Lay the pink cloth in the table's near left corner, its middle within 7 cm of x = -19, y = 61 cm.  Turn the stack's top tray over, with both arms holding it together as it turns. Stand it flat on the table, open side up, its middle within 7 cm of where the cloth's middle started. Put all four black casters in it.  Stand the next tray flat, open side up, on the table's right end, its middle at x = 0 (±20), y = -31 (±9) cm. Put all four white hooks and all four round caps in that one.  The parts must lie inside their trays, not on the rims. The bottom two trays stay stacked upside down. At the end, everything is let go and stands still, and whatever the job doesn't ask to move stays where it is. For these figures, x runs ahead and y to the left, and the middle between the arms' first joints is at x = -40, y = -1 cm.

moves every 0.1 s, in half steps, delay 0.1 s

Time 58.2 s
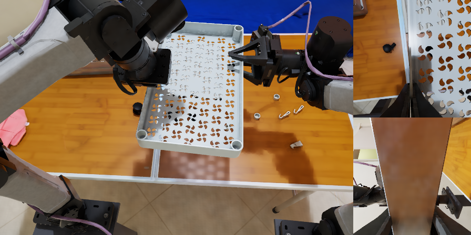C560 R522606350400500509500600499034 L480608340509592539599497485003

R500492500 L505500504
R500494500 L505502504
R500494500 L505502504
R500494500 L505500504
R500494500 L505500504
R500494500502500501540 L505500504
R500494500503500500540 L505500504
R500496500503500500533 L502500504
L491492498505508504499
R500508500 L487486494503512505499
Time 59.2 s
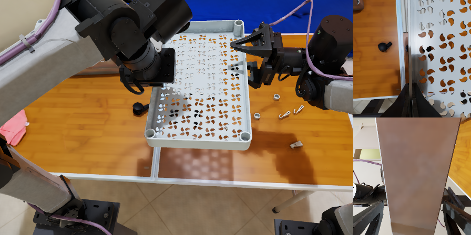C560 R522604350400499509499600499072 L483610341510592538599493491002

R500510500 L487486494503512505499
R500510500 L487486494503510505499
R513508500498506499500 L475486496505504504499
R524506499498512499500 L466488498503496502499
R545504498500524500500 L441492504502484504499
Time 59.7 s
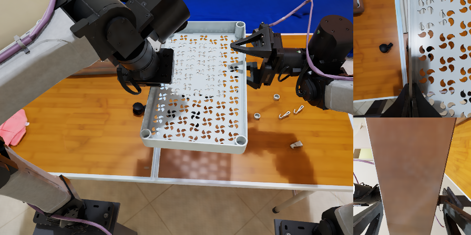C560 R523604350400499510499600501072 L481608341511591539599494487002

R562512496497534500500 L423500507499476504499
R568524501494540498500 L413516503498468506499
R568528508493542497500 L414526495498466506499
R567542522486544492500 L422540486498464506499
R566556530482544488500 L426550484499464504499
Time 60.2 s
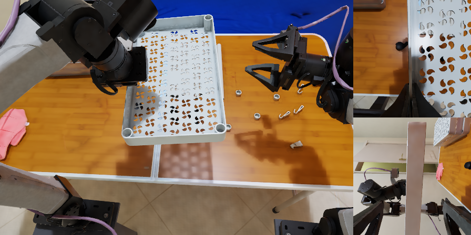C560 R536603350405500532501600502072 L465611341502592540600496504002

R568570536477546484500 L430554485500462503499
R571580536474548484500 L433554490503460500499
R573584533472548483500 L435550494506460499499
R575584531474548482500 L437550496507460498499
R575580531473546476500 L437550496506460499499
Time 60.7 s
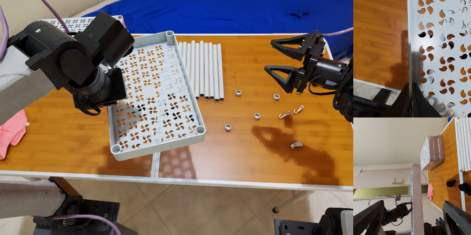C560 R549612357419513558509599491072 L450623336491593536597499526002

R574580529473544473500 L435550494506460499499
R574578529471540469500 L435552494506460499499
R576568530472538468500 L434552493504460501499
R578560534475538464500 L434552493506460502499
R579566532472538465500 L433552495506462502499
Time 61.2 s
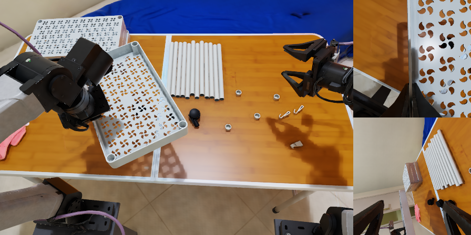C560 R562621363440534573522594475072 L436634332483593533588499548002

R579578530467536464500 L431554494505462504499
R580582528465534464500 L429552492505462504499
R580580525464530461500 L432552492505464504499
R581576524463526460500 L432552492505464504499
R581574521461524459500 L432552492505466504499
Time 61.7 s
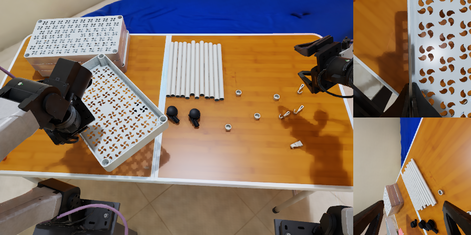C560 R574629368462554575535583457072 L423644328476593529575499566002

R580576518461524459500 L431552494503466505499
R578578514458522459500 L431552494503468505499
R577580513458522459500 L433550495502472507499
R577576513458520459500 L445554502503478505499
R575574509457516458500 L457556512503486505499
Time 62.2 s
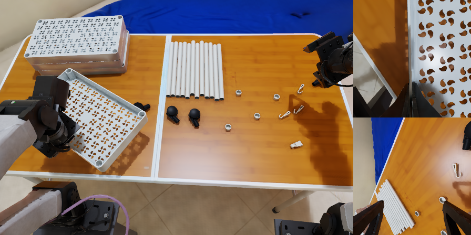C560 R588638375489575565547561436072 L408656324468592521555499584002

R575572506454514458500 L476564524502494504499
R573572505453510460500 L488570534
R570572502452508461500 L494562536
R565572496452508464500 L495548535506500502499
R551564487460506470500 L496528530507500503499
